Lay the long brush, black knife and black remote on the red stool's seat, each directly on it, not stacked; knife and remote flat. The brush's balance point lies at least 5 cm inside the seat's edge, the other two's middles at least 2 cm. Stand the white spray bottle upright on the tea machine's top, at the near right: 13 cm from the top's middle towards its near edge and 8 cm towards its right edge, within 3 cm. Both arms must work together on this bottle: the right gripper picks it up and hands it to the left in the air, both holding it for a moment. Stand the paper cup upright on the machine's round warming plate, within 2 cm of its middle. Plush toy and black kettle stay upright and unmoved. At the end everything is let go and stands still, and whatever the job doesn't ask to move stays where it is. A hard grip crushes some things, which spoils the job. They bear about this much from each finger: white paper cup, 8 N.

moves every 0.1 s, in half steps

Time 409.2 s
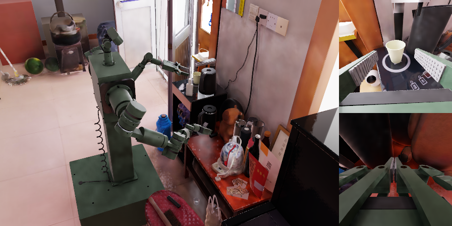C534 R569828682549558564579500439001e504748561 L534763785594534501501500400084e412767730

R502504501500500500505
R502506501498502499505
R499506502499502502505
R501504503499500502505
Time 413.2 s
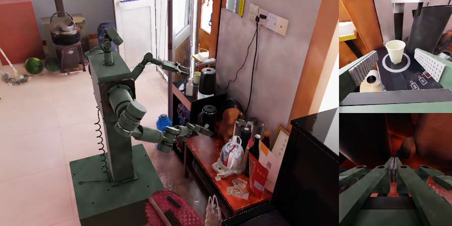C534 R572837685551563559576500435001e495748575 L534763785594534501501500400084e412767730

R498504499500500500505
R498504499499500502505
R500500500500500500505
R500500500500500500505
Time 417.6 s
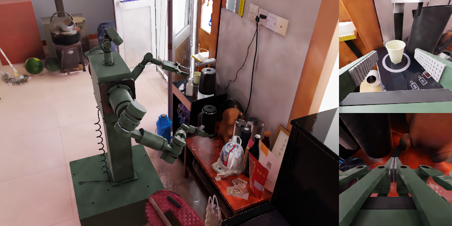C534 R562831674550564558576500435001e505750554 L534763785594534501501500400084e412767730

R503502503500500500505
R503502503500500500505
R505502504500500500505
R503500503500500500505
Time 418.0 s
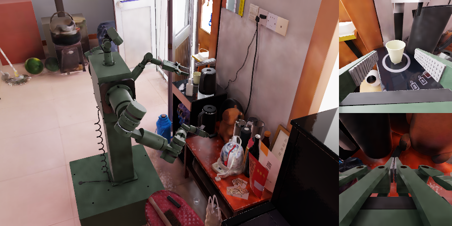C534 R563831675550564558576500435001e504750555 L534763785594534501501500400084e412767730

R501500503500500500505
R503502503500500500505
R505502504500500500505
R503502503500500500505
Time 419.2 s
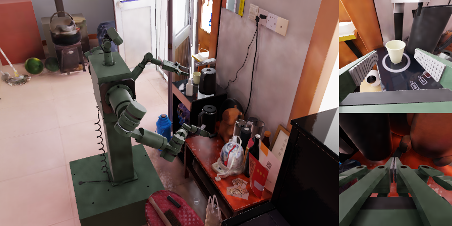C534 R565832677550563559576500435001e504750558 L534763785594534501501500400084e412767730

R503502503500500500505
R503500503500500500505
R503502503500500500505
R504502502500500500505
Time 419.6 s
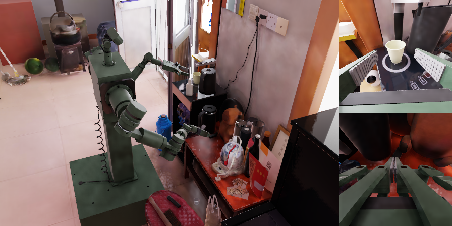C534 R565833678550564559576500435001e503750559 L534763785594534501501500400084e412767730

R501502503500500500505
R503502503500500500505
R502500505500500500505
R503500503500500500505
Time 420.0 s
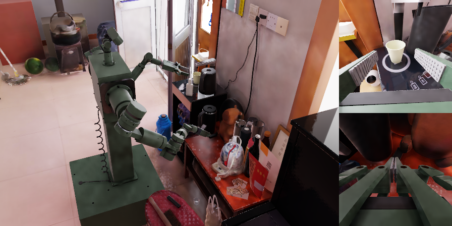C534 R565833678550564559576500435001e503750560 L534763785594534501501500400084e412767730

R503502503500500500505
R505502504500500500505
R502502505500500500505
R503500503500500500505
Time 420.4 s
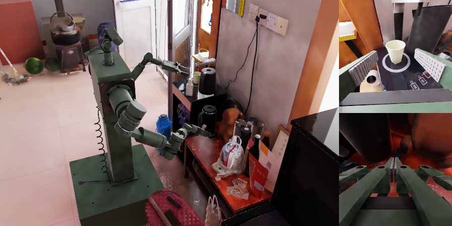C534 R566833679550564559576500435001e503749561 L534763785594534501501500400084e412767730

R503500503500500500505
R504502502500500500505
R503502503500498500505
R503502503500500500505
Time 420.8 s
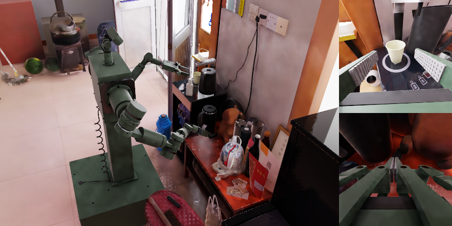C534 R567834679550564559577500436001e502749562 L534763785594534501501500400084e412767730

R503500503500500500505
R502500505500500500505
R505502504500500500505
R503502503500500500505
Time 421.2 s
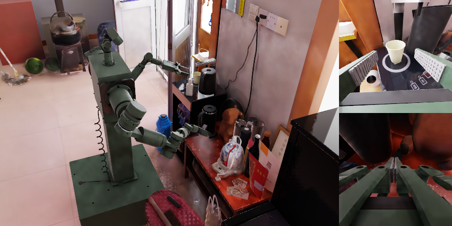C534 R567834680550564559577500436001e502749563 L534763785594534501501500400084e412767730

R504500502501500498505
R503500503500500500505
R501502503500500500505
R502500505500500500505
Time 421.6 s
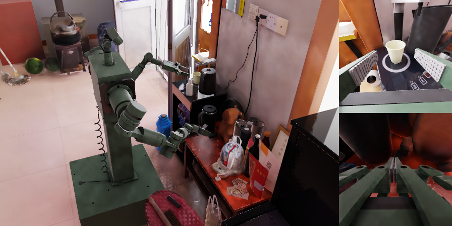C534 R568834681550563559577500436001e501749564 L534763785594534501501500400084e412767730

R503504503500500500505
R504500506500500500505
R503502503500500500505
R503500503500500500505
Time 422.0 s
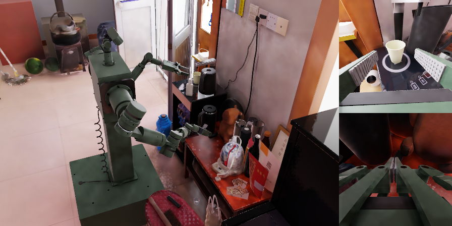C534 R568834682550564559577500436001e501749566 L534763785594534501501500400084e412767730

R502502501500500500505
R503500503500500500505
R503502503500500500505
R504500506501500498505
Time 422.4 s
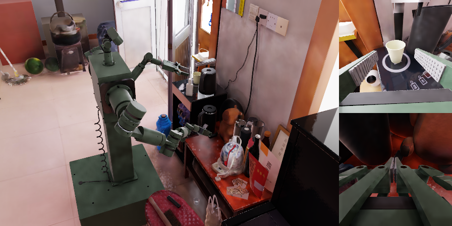C534 R569835682550563559577499436001e500749567 L534763785594534501501500400084e412767730

R503502503500500500505
R503502503500500500505
R505500504500500500505
R501500503502500501505
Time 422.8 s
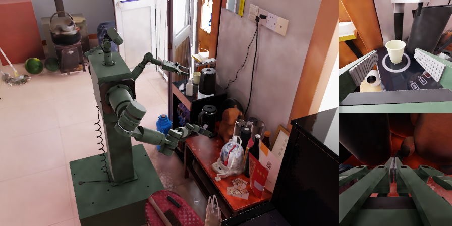C534 R570835683550563559577500436001e499749569 L534763785594534501501500400084e412767730

R503500503500500500505
R503502503500500500505
R503500503500500500505
R504502502500500500505
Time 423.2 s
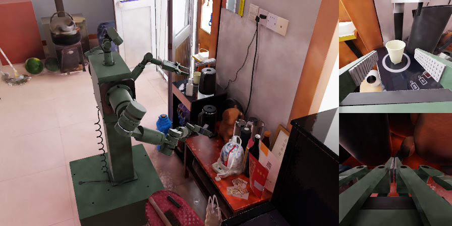C534 R570836683550564559577500436001e499748569 L534763785594534501501500400084e412767730

R504500506500500500505
R503502503500500500505
R502500505500500500505
R503502503500500500505
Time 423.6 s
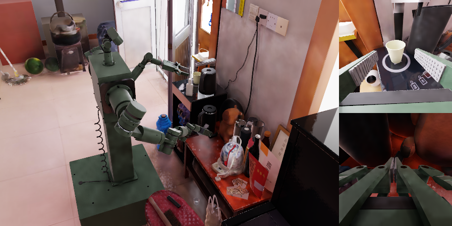C534 R571836684550563559577500436001e498748571 L534763785594534501501500400084e412767730

R501502503500500500505
R501504498500500500505
R500502500500500500505
R500504500500500500505
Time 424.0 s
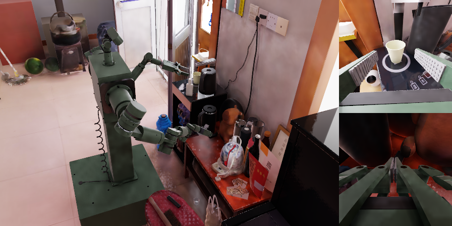C534 R571836684549564559577500436001e497748572 L534763785594534501501500400084e412767730

R501504503500500500505
R500504500500500500505
R500502500500500500505
R500504500500500500505
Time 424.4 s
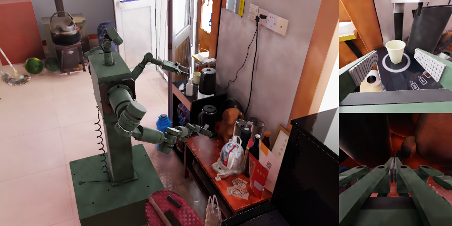C534 R571837684550563559577500436001e496748573 L534763785594534501501500400084e412767730

R500500500500500500505
R500500500500500500505
R500500500500500500505
R500498500500500500505
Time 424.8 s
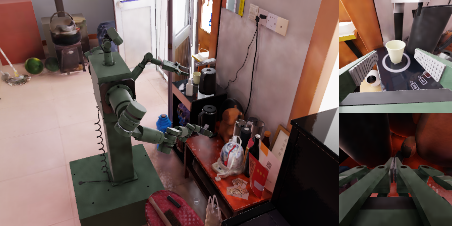C534 R571837684550563560577500436001e496748573 L534763785594534501501500400084e412767730

R502496501500500500505
R502496501500500500505
R500498500500500500505
R500500500500500500505
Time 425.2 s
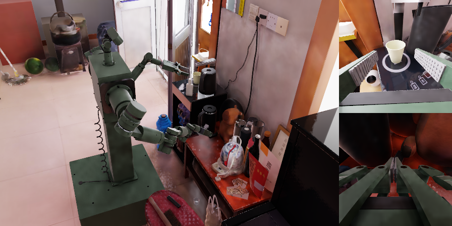C534 R571837684549564559577500436001e497748573 L534763785594534501501500400084e412767730

R502498501500500500505
R502498501500500500505
R500500500500500500505
R500500500500500500505
R500502500500500500505
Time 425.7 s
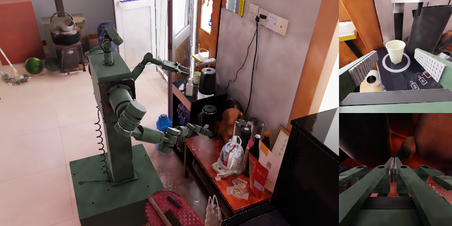C534 R571837684550564559577500436001e497748572 L534763785594534501501500400084e412767730

R500504500500500500505
R495504496500500500505
R492502493500500500505
R491502490500500500505
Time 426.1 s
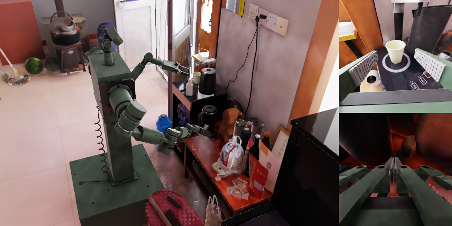C534 R570837684549563559577500436001e497749571 L534763785594534501501500400084e412767730

R491502485500500500505
R487502484500500500505
R486502481500500500505
R486502481500500500505
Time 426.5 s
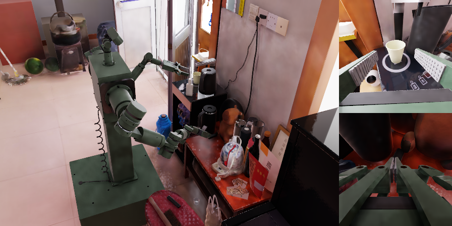C534 R567837680550563560577499436001e500751564 L534763785594534501501500400084e412767730

R488502482500500500505
R491502490500500500505
R493502491500500500505
R490502487500500500505
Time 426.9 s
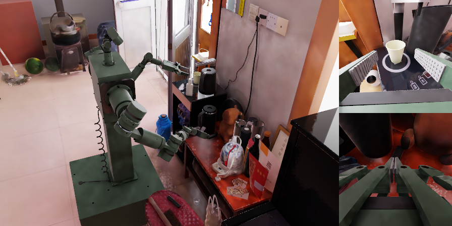C534 R565837677550563560577499436001e501752560 L534763785594534501501500400084e412767730

R492502488499500502505
R496490494499500502505
R501478498500500500505
R495470496500500500540
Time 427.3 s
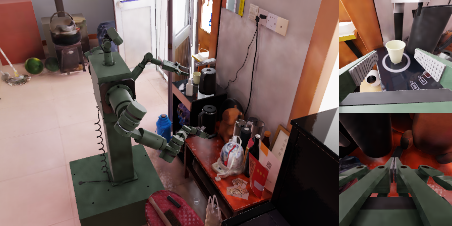C534 R563834676549564559577500436007e503751557 L534763785594534501501500400084e412767730

R493464491500500500540
R496480494500500500540
R501498498500500500524
R500502500500500500512
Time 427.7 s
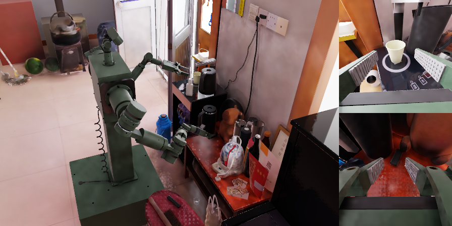C534 R563830675549564559577500436053e505749555 L534763785594534501501500400084e412767730

hold
hold
hold
R506508507
R511514511
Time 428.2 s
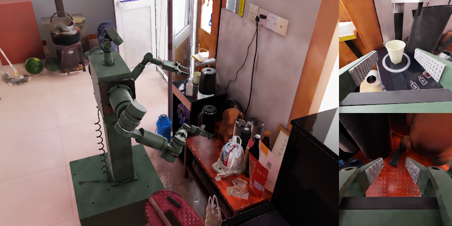C534 R564831676549564559577500436055e505750556 L534763785594534501501500400084e412767730

R512516513
R512518513
R512516513
R512516513
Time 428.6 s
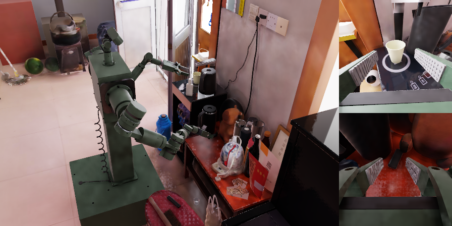C534 R567835679549564559577500436055e502750562 L534763785594534501501500400084e412767730

R510516513
R510518513
R512518513
R511516515
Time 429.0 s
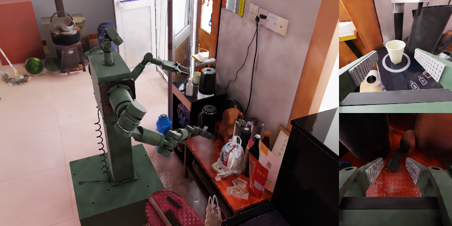C534 R569839682549564559577500436055e497750569 L534763785594534501501500400084e412767730

R505508509501500498460
R501502503501500498460
R500502500500500500460
R499500502500500500472
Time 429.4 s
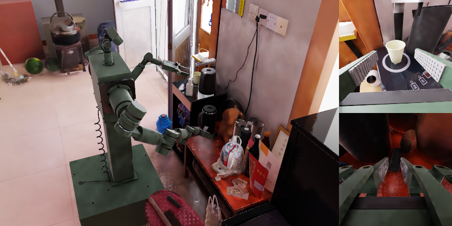C534 R570839683550563560577499436029e495751571 L534763785594534501501500400084e412767730

R500502500500500500472
R500502500500500500472
R493500491
R485500483
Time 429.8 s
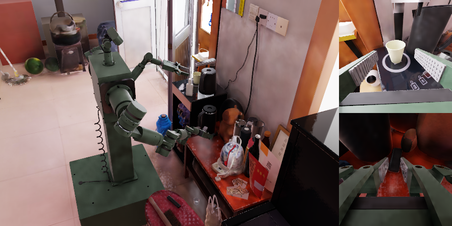C534 R569839682550563560577499436029e496751570 L534763785594534501501500400084e412767730

R481480473
R475460466
R469444453
R463434442
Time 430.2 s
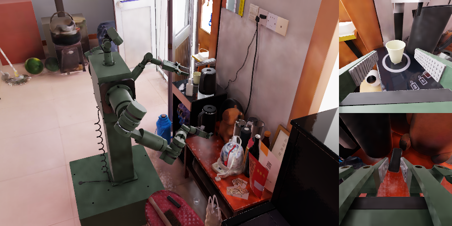C534 R563832674550563559577499436029e504751554 L534763785594534501501500400084e412767730

R461432441
R459432440
R459430440
R462432439
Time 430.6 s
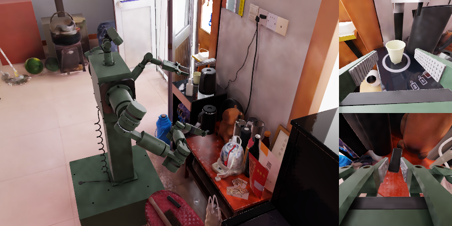C534 R552814659550563559577499436029e510748534 L534763785594534501501500400084e412767730

R461432441
R459432440
R459432440
R459432440
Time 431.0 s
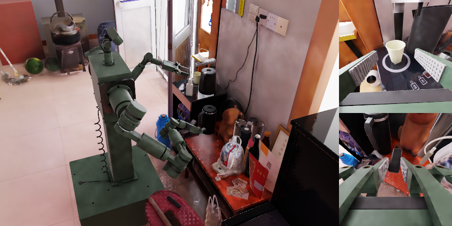C534 R543798646550563559577499436029e511744521 L534763785594534501501500400084e412767730

R467444454
R476458464
R488478482
R498496499
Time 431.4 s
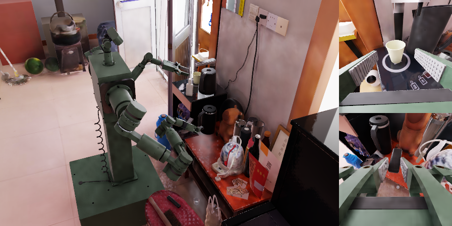C534 R539791639550563560577500436029e511743515 L534763785594534501501500400084e412767730

hold
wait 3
R504506495501504503490e496506498
R515518478502516505490e484520496
R527536455504532510490e468536494
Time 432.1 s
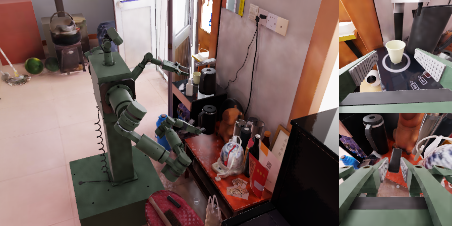C534 R542794636554564555570503429029e508746514 L534763785594534501501500400084e412767730

R532554431507544514490e450550486
R534570401507556516490e432560481
R527588369505566519490e418562478
R514600337506574517490e404560472
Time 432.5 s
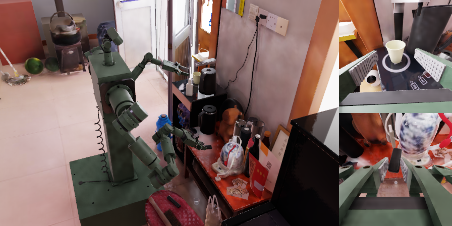C534 R549810610566569530528514405029e492758510 L534763785594534501501500400084e412767730

R493608305501580513490e391556466
R466608279495582511490e384546468
R439596266493582508490e381532465
R417578263488578504490e382520465
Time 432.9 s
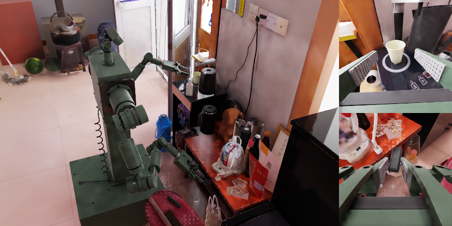C534 R540831560567573483464510407029e467767502 L534763785594534501501500400084e412767730

R401556274483568500490e388508468
R396534298480558496490e399498472
R403516334480546496490e420494478
R421506380484534496490e440490482
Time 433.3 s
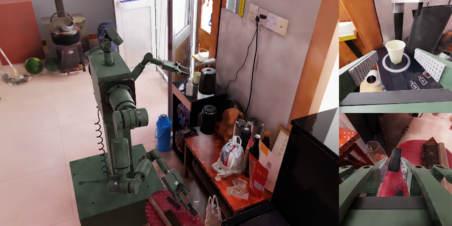C534 R520837519554565447430501429029e448767497 L534763785594534501501500400084e412767730

R452502433491518496490e465494490
R483500478e487496495
R497500497
hold
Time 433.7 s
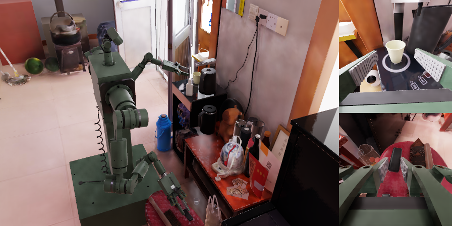C534 R516837514552563443426500432029e444766496 L534763785594534501501500400084e412767730

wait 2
R500510500
R500520500
R500522500
R500520500
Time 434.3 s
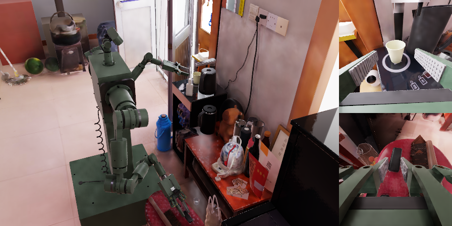C534 R516841513552563443426500433029e444766497 L534763785594534501501500400084e412767730

R500520500
R500522500
R500516500
R500508500
